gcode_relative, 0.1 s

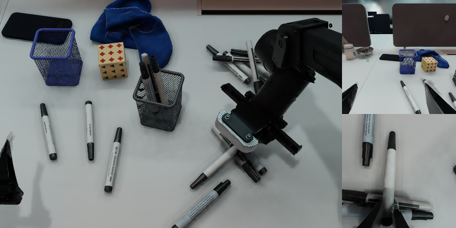R 324 -118 26, -31 44 -84, 73 68 9, 14. L 247 291 159, 100 -3 -1, -3 -100 1, 88. Camera -24 -16 687, 53 3 -85, 1 -100 -2

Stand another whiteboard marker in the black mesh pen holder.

T1 G91 G1 X-0.1 Y0.2 Z0.3 A0.1 B0.2 C0.0 S0.0
